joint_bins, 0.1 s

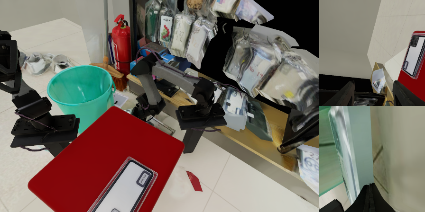R joints 47 176 57 70 -19 71, 207 -1 40, 18 68 -72, -21 -68 -70, 0. L joints -143 8 46 -47 1 74, -125 219 640, -80 -58 -15, -5 32 -95, 40. Camera -415 2 861, 65 -18 -74, -18 -98 9

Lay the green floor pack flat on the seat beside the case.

128 128 128 128 128 128 0 128 128 128 128 128 128 114
